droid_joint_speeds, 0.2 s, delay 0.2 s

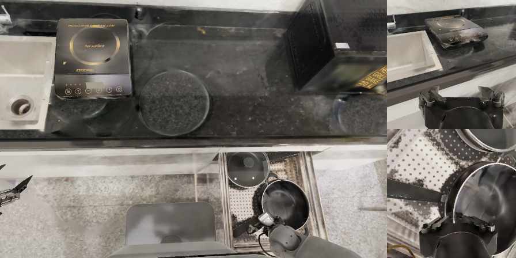R joints -126 12 22 118 46 -35 29, 114 -440 -291, 19 -23 -95, 61 -73 30, 6. L joints 137 -51 -110 -123 -55 32 49, 290 443 92, 73 -32 -61, -38 -93 3, 88. Camera 152 2 846, 33 -10 -94, -4 -100 9

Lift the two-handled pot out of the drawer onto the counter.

[-0.15, -0.22, 0.28, 0.31, 0.79, -0.04, 0.46, 1.00, 0.00, 0.00, 0.00, 0.00, 0.00, 0.00, 0.00, 0.00]
